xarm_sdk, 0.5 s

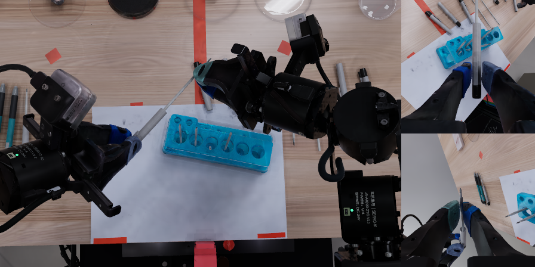R 294 2 185, 40 79 -46, -32 -35 -88, 2. L 219 82 188, 30 -71 -64, -62 -66 43, 9. Camera 157 8 698, 13 -1 -99, -3 -100 0
right.set_servo_cartesian([293.8, 1.7, 184.6, -117.9, 6.5, -30.2])
right.set_gripper_position(20)
left.set_servo_cartesian([218.8, 81.9, 187.7, 146.3, -39.6, -20.5])
left.set_gripper_position(86)

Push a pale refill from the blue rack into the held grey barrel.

right.set_servo_cartesian([272.9, 20.5, 186.3, -117.6, 7.3, -30.3])
right.set_gripper_position(176)
left.set_servo_cartesian([219.0, 81.8, 187.7, 146.3, -39.5, -20.4])
left.set_gripper_position(0)
